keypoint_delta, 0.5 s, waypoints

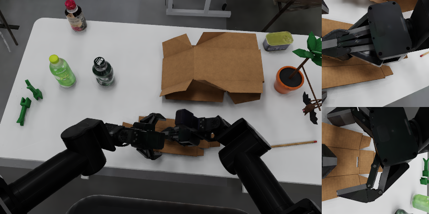R 15 875 270, -78 62 9, 11 -1 99, 0. L 12 872 262, 70 70 17, -12 35 -93, 107. Camera 896, 0 92 39, 100 0 0

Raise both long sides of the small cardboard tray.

R504504498503503500503504500 L503487527500500497500503498
